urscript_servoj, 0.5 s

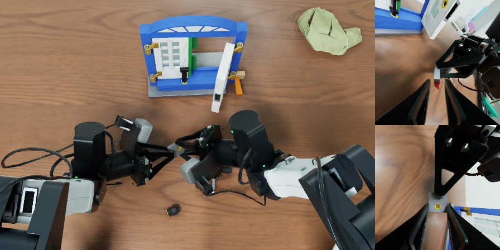R joints 33 107 34 38 -37 -85, 284 46 65, 24 86 -46, 56 27 78, 32. L joints -7 95 19 34 55 -3, 270 85 70, 34 -85 -40, -62 -52 59, 25. Camera 34 36 901, 34 0 -94, 0 -100 0
servoj([0.5714, 1.8736, 0.5984, 0.6638, -0.6456, -1.4799]) # right
rq_move(166) # right
servoj([-0.1219, 1.6660, 0.3283, 0.5874, 0.9597, -0.0583]) # left
rq_move(186) # left

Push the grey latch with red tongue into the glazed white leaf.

rq_move(255) # right
servoj([-0.1302, 1.6843, 0.3296, 0.6187, 0.9492, -0.0754]) # left
rq_move(187) # left
